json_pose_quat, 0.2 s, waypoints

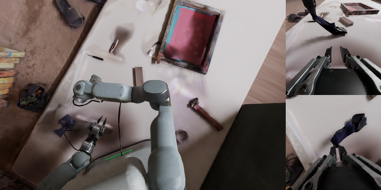R 416 3 126, 0 1 -100, -80 -60 0, 9. L 267 30 78, 61 -60 -53, -70 -71 0, 25. Camera 236 -222 1321, 6 -3 -100, -37 -93 0
{"right": {"position": [0.416, 0.003, 0.126], "rotation": [0.004, -0.896, 0.445, 0.003], "gripper": 0.009}, "left": {"position": [0.267, 0.030, 0.078], "rotation": [0.184, 0.809, -0.330, 0.451], "gripper": 0.025}}

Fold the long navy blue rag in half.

{"right": {"position": [0.443, -0.021, 0.127], "rotation": [0.003, -0.875, 0.484, 0.003], "gripper": 0.000}}
